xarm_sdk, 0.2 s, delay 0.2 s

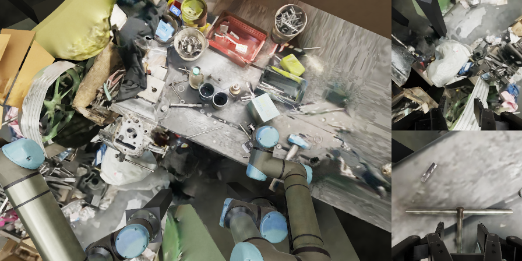R 362 -289 48, 6 -10 -99, 86 51 0, 53. L 377 567 387, 0 0 -100, -25 97 0, 44. Camera 308 -1 1229, 9 -1 -100, -10 -100 0
right.set_servo_cartesian([362.2, -288.9, 47.9, 180.0, 7.0, 120.9])
right.set_gripper_position(512)
left.set_servo_cartesian([377.1, 567.1, 387.0, 179.8, 0.0, -165.8])
left.set_gripper_position(424)

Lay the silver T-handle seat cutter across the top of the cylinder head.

right.set_servo_cartesian([365.9, -295.9, 26.2, 180.0, 7.0, 120.9])
right.set_gripper_position(414)
left.set_servo_cartesian([377.2, 567.2, 387.0, 179.8, 0.1, -165.8])
left.set_gripper_position(428)
